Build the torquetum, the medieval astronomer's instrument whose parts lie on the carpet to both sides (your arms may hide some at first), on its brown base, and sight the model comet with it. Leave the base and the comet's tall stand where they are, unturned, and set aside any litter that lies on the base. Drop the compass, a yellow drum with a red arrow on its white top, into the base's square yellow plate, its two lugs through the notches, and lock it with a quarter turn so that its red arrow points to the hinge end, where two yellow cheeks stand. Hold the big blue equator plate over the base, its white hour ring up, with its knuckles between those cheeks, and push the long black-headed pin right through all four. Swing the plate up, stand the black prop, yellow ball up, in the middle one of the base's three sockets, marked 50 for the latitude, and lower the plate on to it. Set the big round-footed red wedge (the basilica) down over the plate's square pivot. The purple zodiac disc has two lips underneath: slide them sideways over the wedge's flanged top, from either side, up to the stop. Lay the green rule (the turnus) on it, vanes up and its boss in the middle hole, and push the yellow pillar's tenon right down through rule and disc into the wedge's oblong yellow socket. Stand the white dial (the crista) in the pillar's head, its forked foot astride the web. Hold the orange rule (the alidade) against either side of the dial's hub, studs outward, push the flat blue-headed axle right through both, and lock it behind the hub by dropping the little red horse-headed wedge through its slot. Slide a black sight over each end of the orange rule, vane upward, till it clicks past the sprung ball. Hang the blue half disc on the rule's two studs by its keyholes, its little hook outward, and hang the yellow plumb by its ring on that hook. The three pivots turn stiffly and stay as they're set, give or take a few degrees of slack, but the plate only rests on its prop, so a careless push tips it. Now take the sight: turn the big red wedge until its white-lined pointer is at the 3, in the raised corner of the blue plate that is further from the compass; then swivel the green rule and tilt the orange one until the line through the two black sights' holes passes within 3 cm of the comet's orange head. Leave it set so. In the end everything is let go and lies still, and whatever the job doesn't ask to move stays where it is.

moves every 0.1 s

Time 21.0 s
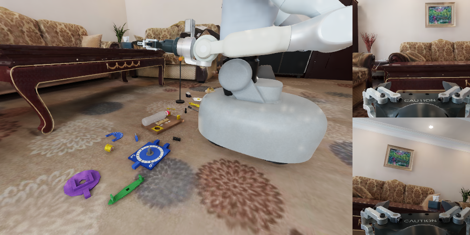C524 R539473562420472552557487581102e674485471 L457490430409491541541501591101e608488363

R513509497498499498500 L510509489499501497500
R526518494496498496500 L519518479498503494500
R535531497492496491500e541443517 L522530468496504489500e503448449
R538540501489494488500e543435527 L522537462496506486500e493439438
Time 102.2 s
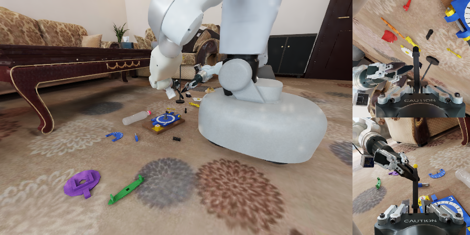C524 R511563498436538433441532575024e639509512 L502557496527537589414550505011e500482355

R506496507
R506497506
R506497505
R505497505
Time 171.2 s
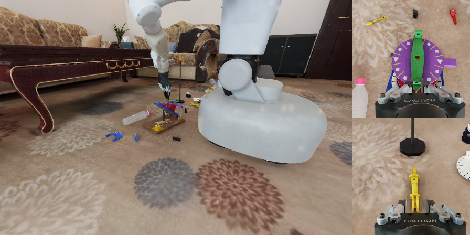C524 R554608578447571546566501575036e633476562 L485574494510597521578505438016e474465395

L500504499
L499505498
L500505498e498495502
L500505498e497493503
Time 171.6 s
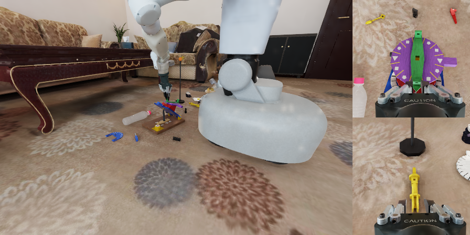C524 R554608578447571546566501575036e633476562 L485575494510597521578505438016e473464395

L499502499
hold
hold
hold
L500500500
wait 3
R493506507
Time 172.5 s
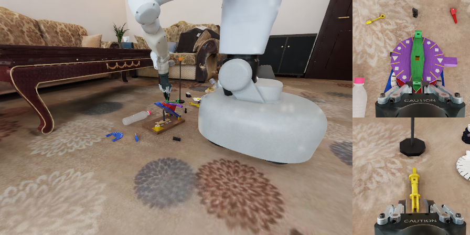C524 R554608578447571546566501575036e633476562 L485575494510597521578505438016e473463396

R487511512500500499500
R489507512
R491506511
R492508509
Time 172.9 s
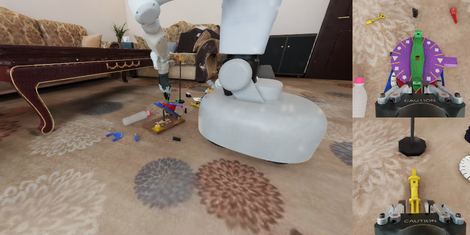C524 R550612582447572546566501575036e630479561 L485575494510597521578505438016e473463396

R490507509
R492506508e499508494
R494505507e500507494
R496505505
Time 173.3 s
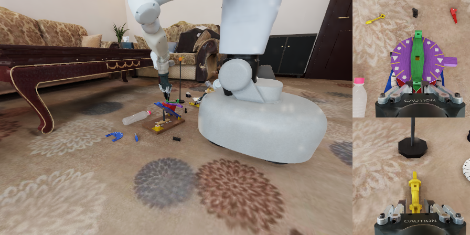C524 R547614584447571546566501575036e629481559 L485575494510597521578505438016e473463396

R497505504
R496505504
R495505505
R496503504
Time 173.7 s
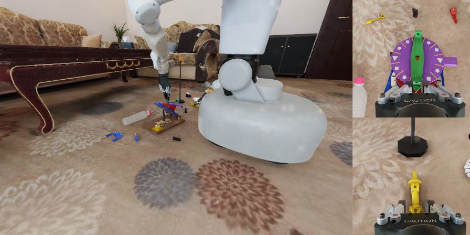C524 R546617585447571546566501575036e628483558 L485575494510597521578505438016e473463396

R498501502501500500464
R499500501500500500464
R499500500500500500476
R501502499500500499487
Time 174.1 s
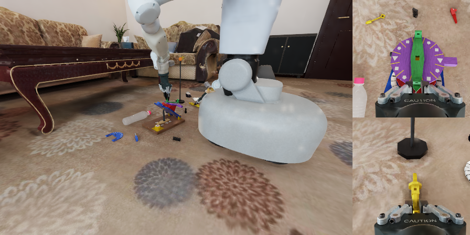C524 R545616586447571547566500575013e627483558 L485575494510597521578505438016e473463396

R501502499500500499487
R501502499500500500487
R502502498
R502502499
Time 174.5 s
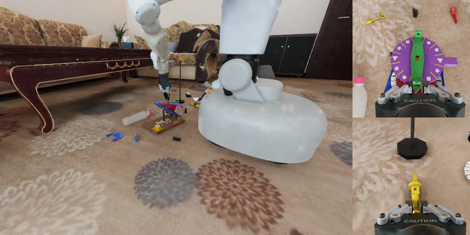C524 R545616586447571547567500575013e627483558 L485575494510597521578505438016e473463396

R501502499
R501502499
R501502499
R501502499
R501502499
R501502499
R503495494498505497490 L500500500500500500514
R505489489496510494490 L500500500500500500513
R499479480492518491490 L499488497500500500511
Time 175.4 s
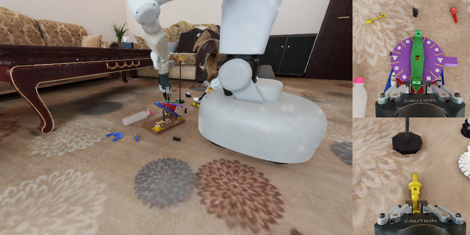C524 R549615583460577549575497566013e627482559 L485575493510597521578505438026e473462395

R491472477488525488490 L498477495
R478465469483526490490 L491467489e492472486
R475463466481526492490 L488464483500501500500e492467482
R472462464478525494490e486504499 L475483470498501502500
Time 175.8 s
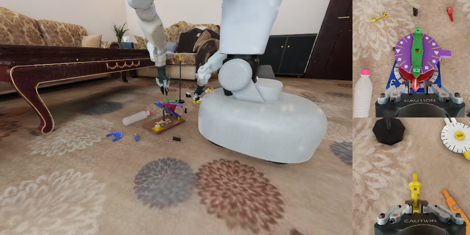C524 R546603570493593536594494533013e622480562 L480564487509598520578506438027e470453389

R470462463476525496490e486506498 L470503461497501502500
R471462464474524499490 L466513454495501501500
R470464464473522502490 L463512456496500502500
R471466466473521504490 L461509457497500502500
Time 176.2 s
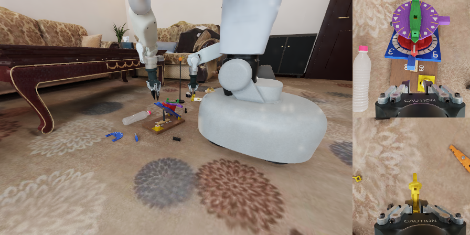C524 R535588552501600496600499501013e618482561 L467568470507599515577504436027e471449380

R471467465473520505490 L463509454496500501500
R472470465473518507490 L461505455496500502500
R473472464472518509490e513521482 L462503455496500502500
R473475465473518510490e517545457 L462499455497500502500
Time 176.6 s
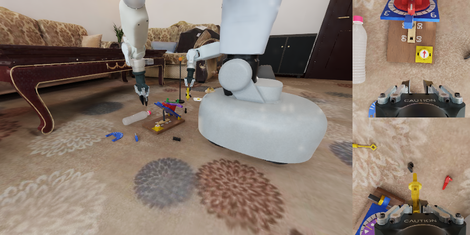C524 R523575536484589458597505475013e621488555 L452570452505599510576502435027e473445373

R472476462473518511490 L462497455497500502500
R469477460472518513490 L461495455496500502500e507497481
R468478461473519513490e497550422 L461493456496500502500e507499483
R466482461475520512490 L463491457497499502500
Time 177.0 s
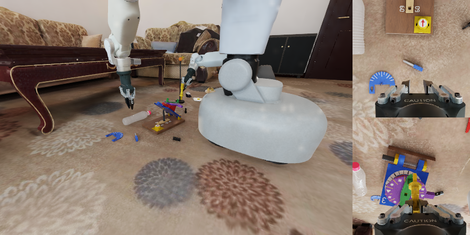C524 R509566519456562435586507449013e622508528 L437568434502600504575501434027e475443366

R465485462477520512490 L463490456496499502500
R471491472485514508490 L468496464497500502500
R475496475491508504490 L474504471497500501500
R486497490497504502490 L488505483
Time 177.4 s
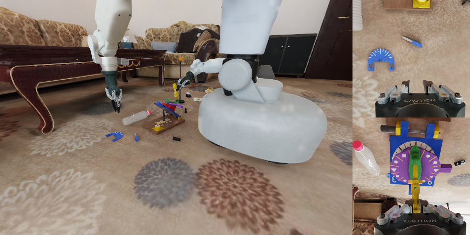C524 R498562507439544434575505434014e619515510 L425567421500600500575500434027e476442364

R496500497e496502493 L496502494e502505498
Re497501496
hold
hold
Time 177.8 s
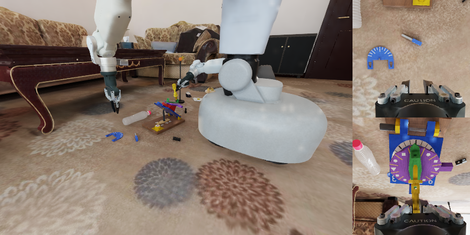C524 R497563507439544435574505433014e618515508 L425568420500600499575499434027e476443364

hold
hold
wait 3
R500490500 L506492506503510499509
R500482500 L511483512505519497509
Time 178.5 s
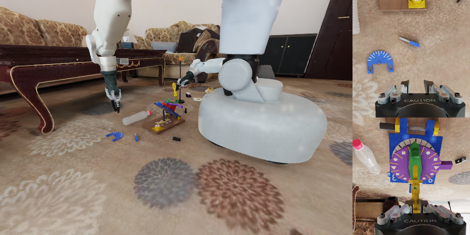C524 R497561507439544435574504433014e618515508 L426567421502600501571500429030e476443363

R499478501 L517478523509530495506
R500479501 L522479531513539495500
R501487501 L526481533515540497500
R501496500 L528482534516540498500
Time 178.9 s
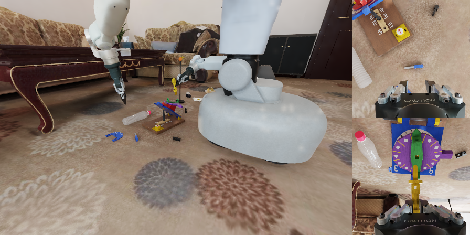C524 R497554507438544435574505433014e619515508 L436558433514598516519514403035e477439361

L530482537518540499500e503506496
L524479533518538502500e480426545
L520491524511522500500
L523486520513531503500e478419561
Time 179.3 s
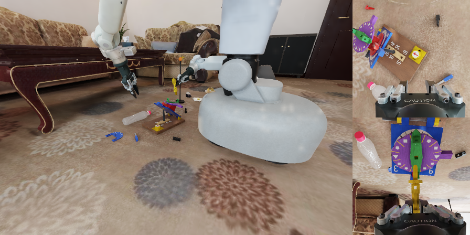C524 R497554507438544435574505433014e619515508 L446554449523593530480535408035e473431368

L525479520519540506500e488444543
L536477528524546507500e495470525
L545477538528549507500e496487517
L550479544530548509500
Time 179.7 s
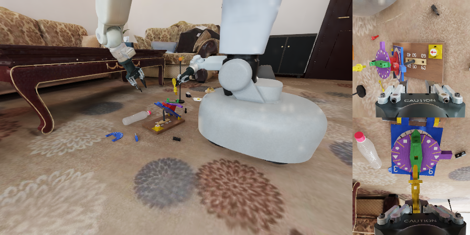C524 R497554507438544435574505433014e619515508 L456547460532584543433552448035e470420378

L547482544530544510500
L542486541528536510500
L536488540528532512500
L536489540529529513500
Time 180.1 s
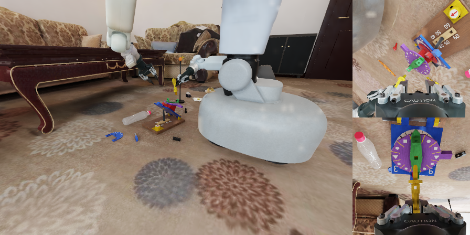C524 R497554507438544435574505433014e619515508 L470542475544572554413548507035e469423381

L536490540530528513500
L535492537531527515500
L532494536532525517500
L527498531525518513500
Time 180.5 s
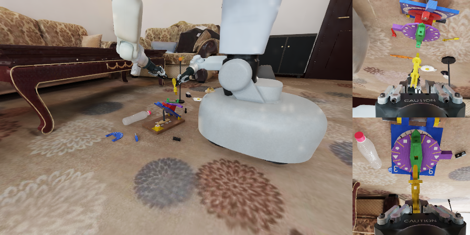C524 R497554507438544435574505433014e619515508 L484539491553555565418511557035e468431387

L524502527518512509500e500527507
L513502515509506504500e501519500
L504499505
L498498501
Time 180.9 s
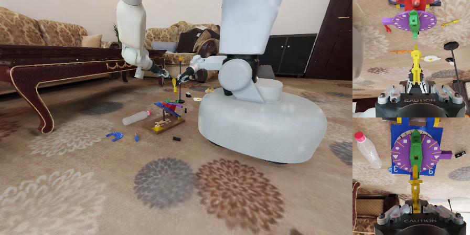C524 R497554507438544435574505433014e619515508 L490540497556549567425496566035e468438388

L500498501
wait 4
L506505508
L511510514501500500500
L512509510
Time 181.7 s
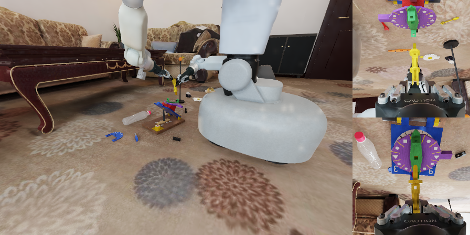C524 R497554507438544435574505433014e619515508 L491541501556548568425495566035e467439391

L509508507e502516498
L507508509e503517497
L508508508
L506507506
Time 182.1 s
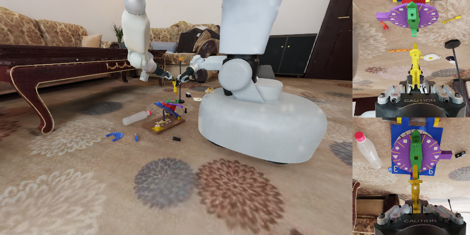C524 R497554507438544435574505433014e619515508 L495543504556548568425495566035e468444391

L506506506
L505506505e502511499
L505506504e503512497
L505505504
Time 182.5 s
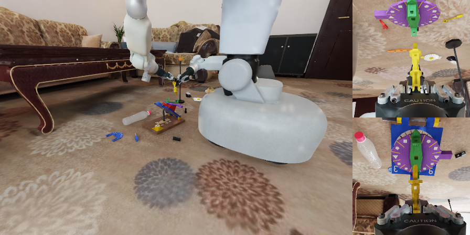C524 R497554507438544435574505433014e619515508 L497545506556548568425495566035e469447392

L504505503
L503504502500500500464
L502502501500500500464
L501502500500500500476
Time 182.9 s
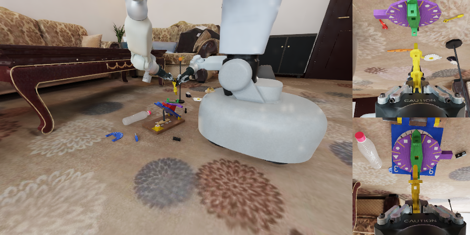C524 R497554507438544435574505433013e619515508 L497546507556548568425495566014e469448392

L501501500500500500486
L501501500500500500486
L501501500500500500486
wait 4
R500499500500500500517
R500499500500500500517
R500499500500500500514
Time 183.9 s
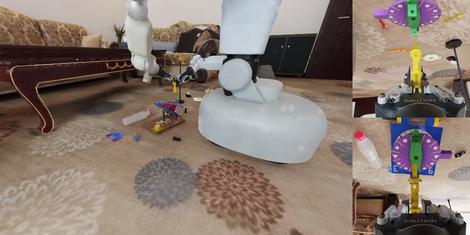C524 R497553507439544435574505433025e619515508 L498546507556548568425495566014e469448392

R499501501500500500505
hold
hold
hold
R504496504
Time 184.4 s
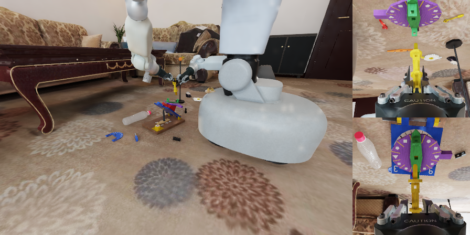C524 R497554507439544435574505433029e619515508 L498546507556548568425495566014e469448392

R508492509
R512488516
R514486518
R514486518 L501498501496500504490
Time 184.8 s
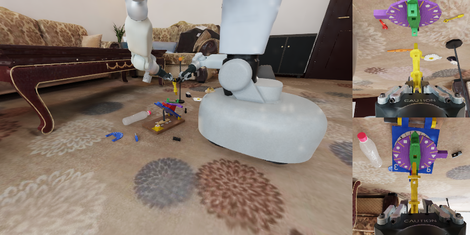C524 R502549512439544434575504434029e620515509 L498547507555549567425495566014e469447393

R513487517 L502496502492500508490e498486496
R508492510 L505496505487500512490e496479503
R503497504 L508502507483500515490
L512507508482502516490
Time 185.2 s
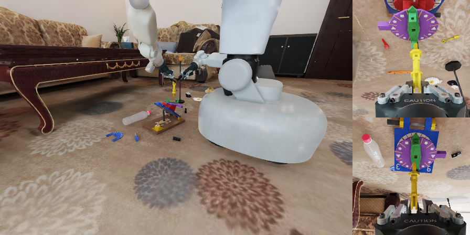C524 R505546515438545435574505433029e621515508 L498548508545569556424496565014e467440395

L512512507482502516490
L508515504486501513490
L506513503491501509490
L501509499495501505490
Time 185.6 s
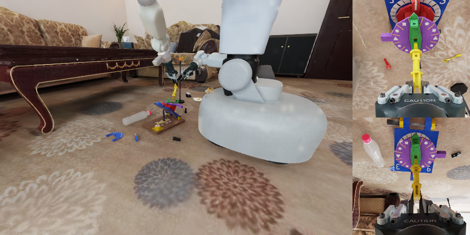C524 R505546515438545435574505433029e621515508 L501554510530587539426495567014e467435409

L501502501
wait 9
R500500500500500500500 L499502499
L498504498
L498505498
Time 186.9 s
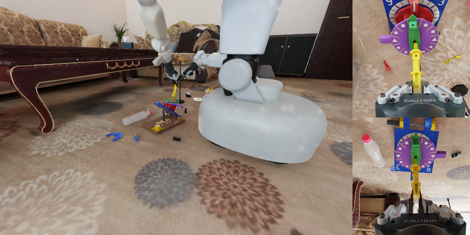C524 R505546516438545435574505433029e621515508 L500555510529588538427495568014e467435411

L500506498
L501504499
L501502499
hold
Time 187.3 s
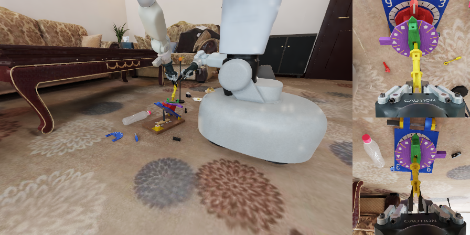C524 R505546516438545435574505433029e621515508 L500556510529588538427495568014e467435410

L502501500
L502501499
L502501499
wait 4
L500501499
L500503499501499500490
L499504499
L500504499
L499503500
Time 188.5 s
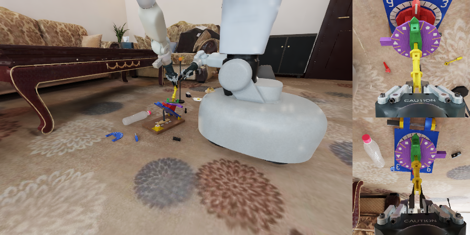C524 R505546516438545435574505433029e621515508 L500558509529587539426495567014e467437410

L498504500
L498505500
L498504500
L498504499
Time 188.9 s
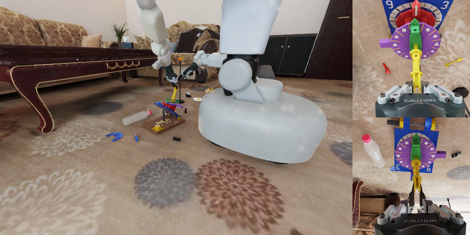C524 R505546516438545435574505433029e621515508 L500559509529587539426494567014e467437410

L498504500
L498505500
L498505499
L498506499
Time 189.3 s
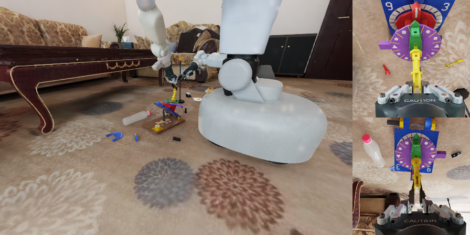C524 R505546516438545435574505433029e621515508 L499561508529587539426494567014e467438410

L497507499
L497507499
L497507499
L497507499
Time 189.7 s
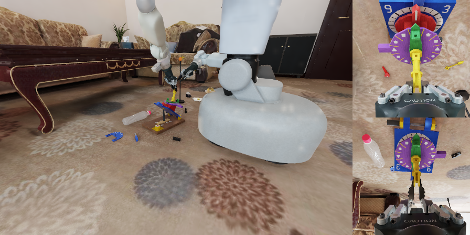C524 R505546516438545435574505433029e621515508 L499564508529587539426494567014e467440410

L498506499
L498506499
L498504500
L498502500
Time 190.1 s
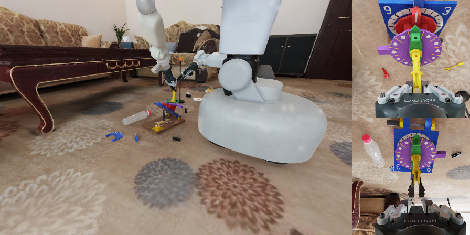C524 R505546516438545435574505433029e621515508 L498565508529587539426494567014e467441410

L500500500
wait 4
L499500500501497500490
L499500500501494501490
L500500500502492502490
L500500500502491502490
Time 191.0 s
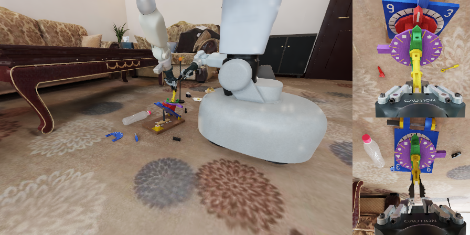C524 R505546516438545435574505433029e621515508 L498565508523587543421491560015e467442407

L500500500503490501490
L500500500503490502490
L500500500502491502490
L500500500502493501490
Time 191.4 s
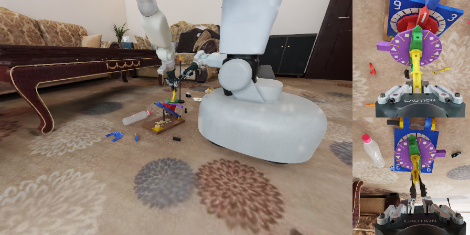C524 R505546516438545435574505433029e621515508 L498565508515586549414487550015e467444403

L500500500501496500490
hold
hold
hold
R509503508506505495509 L500501500500500500514
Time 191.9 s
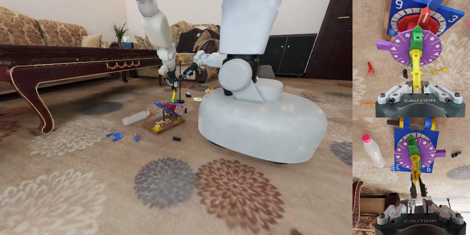C524 R506547516438547437573505432030e623514509 L498565508514586550413487547015e468445401

R518506516513510490509 L500501500500500500513
R527508525520513487506e543489504 L498489493500500500511
R531510531524515485500e547485509 L496477487
R535513532527512485500 L496467477499494497500
